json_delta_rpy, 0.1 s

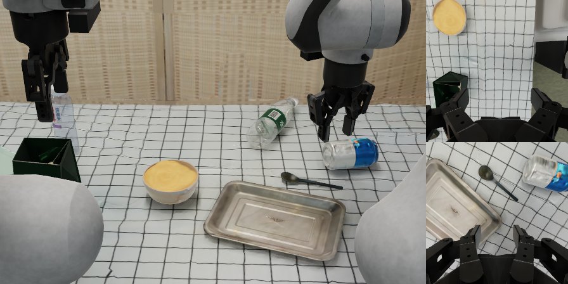R 484 -223 178, 0 -1 -100, 43 -90 1, 46. L 329 258 319, 1 1 -100, -100 0 -1, 85. Camera -391 10 703, 85 0 -53, 1 -100 0

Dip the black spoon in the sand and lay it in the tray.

{"right": {"position": {"x": 5.1, "y": 0.3, "z": -6.3}, "rotation": {"roll": 0.0, "pitch": 0.3, "yaw": 4.1}, "grip": 0.48}}
